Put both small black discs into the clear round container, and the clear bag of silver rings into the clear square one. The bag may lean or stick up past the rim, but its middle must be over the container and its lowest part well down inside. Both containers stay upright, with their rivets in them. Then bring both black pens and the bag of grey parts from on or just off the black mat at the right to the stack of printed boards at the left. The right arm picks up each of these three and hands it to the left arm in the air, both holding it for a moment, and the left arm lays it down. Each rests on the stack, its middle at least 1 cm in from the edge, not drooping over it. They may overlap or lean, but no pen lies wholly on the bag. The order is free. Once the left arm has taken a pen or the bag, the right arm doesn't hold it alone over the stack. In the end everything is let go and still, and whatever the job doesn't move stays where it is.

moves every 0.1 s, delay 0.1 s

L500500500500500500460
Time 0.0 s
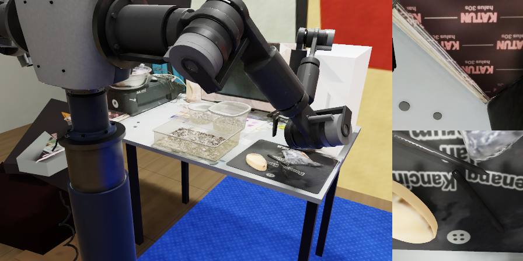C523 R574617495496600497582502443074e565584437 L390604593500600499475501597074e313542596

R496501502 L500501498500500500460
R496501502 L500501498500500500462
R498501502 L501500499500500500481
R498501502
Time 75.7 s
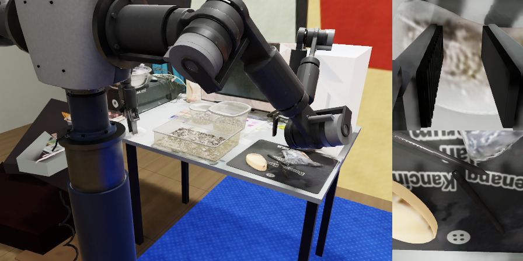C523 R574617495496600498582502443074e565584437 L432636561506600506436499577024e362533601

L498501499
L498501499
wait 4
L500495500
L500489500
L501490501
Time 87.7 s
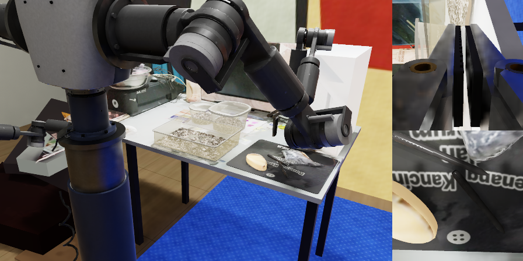C523 R574617495496600498582502443074e565584437 L427629541599512495488599501003e302598479

L500500500
hold
hold
L502498501e500501502
L507495502498501499500e502504507
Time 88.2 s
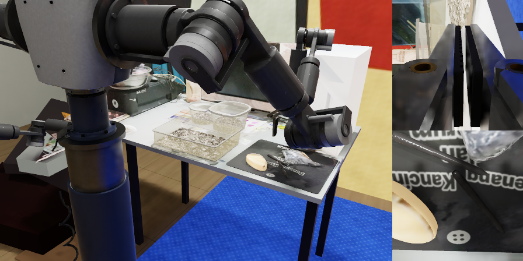C523 R574617495496600498582502443074e565584437 L428629541599512495488599500003e303599480

L514490504497503499500e504508515
L521484507497504499500e507511523
L526479510497504498500e509513529
L529475510496505499500e510514535
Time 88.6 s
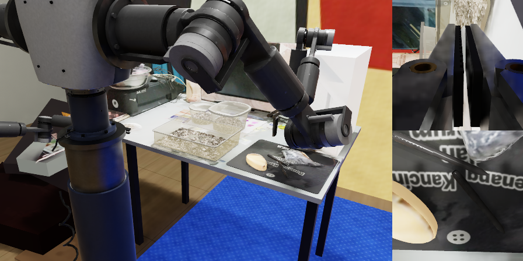C523 R574617495496600498582502443074e565584437 L435623543599510489489599494003e305602488

L532472510495506500500e512514542
L534468511495507500500e515514547
L534466510495507500500e516512550
L534465509496506501500e517508552
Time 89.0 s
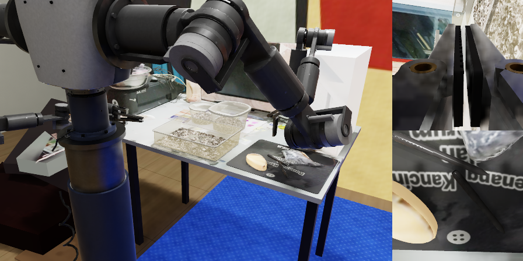C523 R574617495496600498582502443074e565584437 L449612547597509479487598485003e310607505

L532465508496506503500e517505554
L530465507496506503500e518502555
L528466507497505504500e518498555
L526469506497504505500e517495553
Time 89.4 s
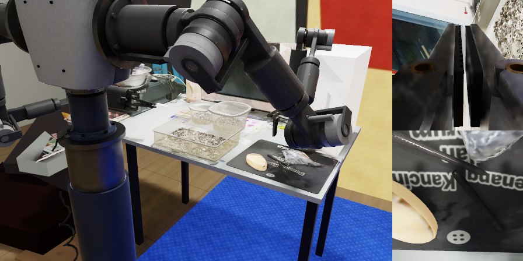C523 R574617495496600498582502443074e565584437 L461598549595513471480595477003e317608526

L523470505498503505500e516492550
L520474505498502505500e515489546
L517476505498502504500e513488541
L514480504499501504500e512487536
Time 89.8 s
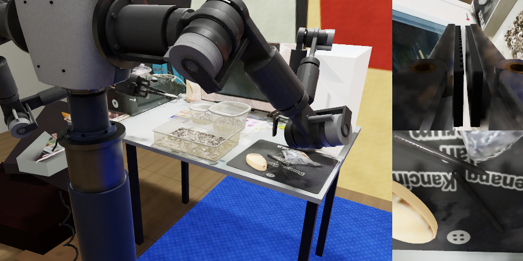C523 R574617495496600498582502443074e565584437 L470588551593519467472592472003e323604544

L511483504499500504500e510488531
L508486503499500503500e508489525
L506490503500500502500e506492518
L504494502e504495511
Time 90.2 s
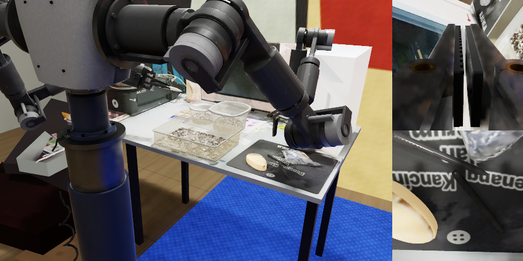C523 R574617495496600498582502443074e565584437 L473582552592523467467590470003e327600554

L502497501e502498505
hold
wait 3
L504501504500499501500e504499503
L516506512500498503500e517500506
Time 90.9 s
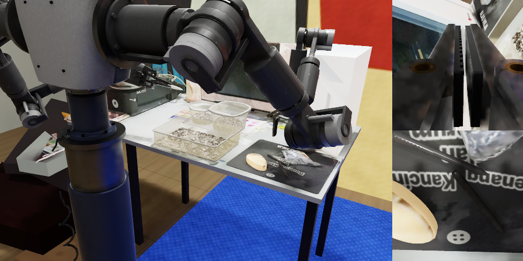C523 R574617495496600498582502443074e565584437 L474582552592524468467590471003e330599557

L532511523499496505500e535500509
L549513530499494507500e552498511
L561514533499494508500e566493514
L570512531499494510500e575486514
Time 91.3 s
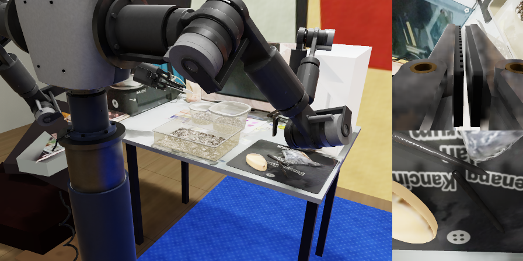C523 R574617495496600498582502443074e565584437 L492589565591533475460585467003e348597561

L575511526499493512500e582477512
L576505517500494512500e584469509
L573503507501495514500e583462504
L567501499502495514500e578456499
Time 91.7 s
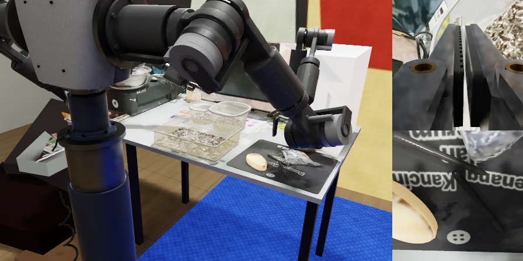C523 R574617495496600498582502443074e565584437 L521597575584552485447575461003e378586564

L558498493504496513500e569455494
L546498490505496513500e559456491
L535496488505496511500e547461489
L524495489504498508500e534470490
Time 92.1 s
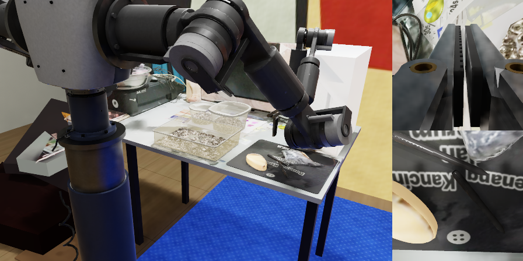C523 R574617495496600498582502443074e565584437 L538598574575566493437567460003e401572562

L514496492503499504500e520482493
L506497496e508493497
hold
hold
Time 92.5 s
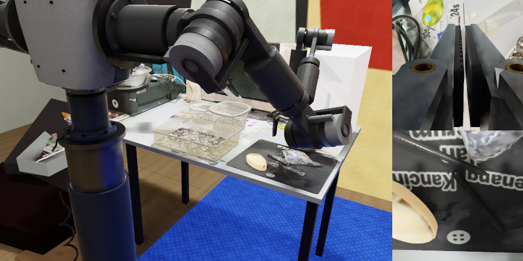C523 R574617495496600498582502443074e565584437 L543597570571570497434564461003e408565559

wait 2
L503511499e500499500
L509536499500501501500e500502498
L510556501e499504496
L505548502e499505496
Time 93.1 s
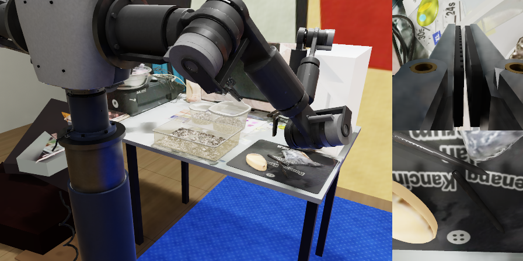C523 R574617495496600498582502443074e565584437 L547609571571571497434565462003e408565559

L500524501e498504498
L499507500
hold
hold
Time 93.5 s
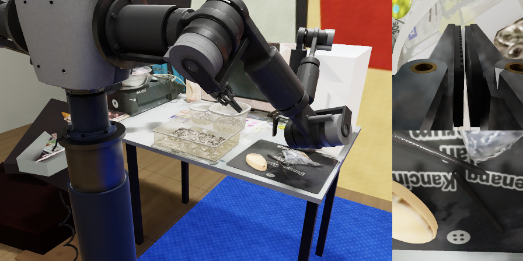C523 R574617495496600498582502443074e565584437 L547615572570572497433564462003e408567558

hold
L500506500500499499490
L500512500
L499510499500500500520
L500503499500500501520e500497503
L500500500500500501517e500496504
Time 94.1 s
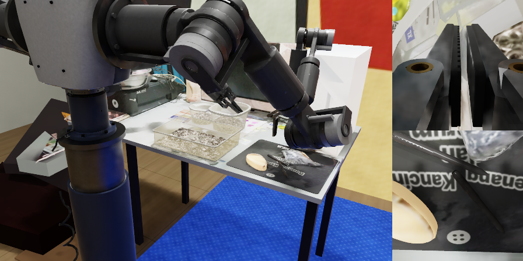C523 R574617495496600498582502443074e565584437 L547618570570571496434564461017e408568557

hold
hold
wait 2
L499496495
L497492491
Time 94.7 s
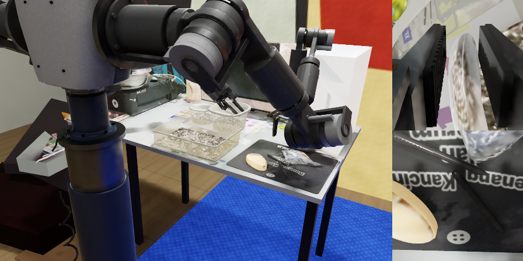C523 R574617495496600498582502443074e565584437 L547617570570571497434564461020e408567558

L497490490
L497491490e494497510
L498494493e494494512
L495494502
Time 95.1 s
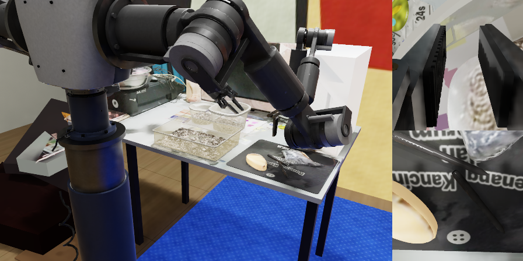C523 R574617495496600498582502443074e565584437 L546614566570571496433563461020e406567560

L495488503
L495486502
L494487502e493492514
L494487502e492490516
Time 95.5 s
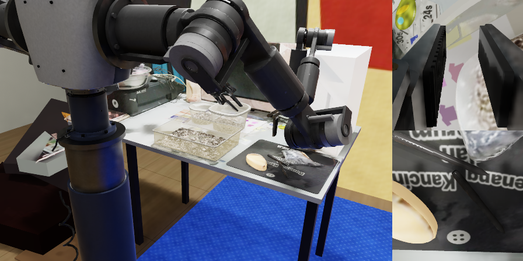C523 R574617495496600498582502443074e565584437 L543609566570571496433563461020e405565564

L495490505
L498495503
hold
hold
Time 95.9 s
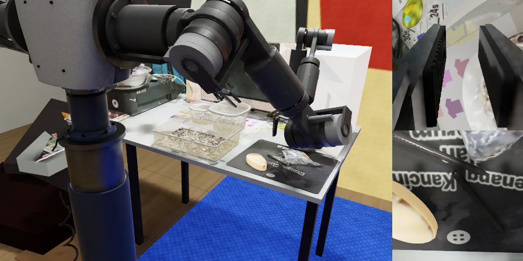C523 R574617495496600498582502443074e565584437 L543606567570571497434564462020e403563567

hold
L496500500499501499500e496504502
L485499499496503499500e486511505
L470498501493505499500e475519509
L455493504491508497500e462527512
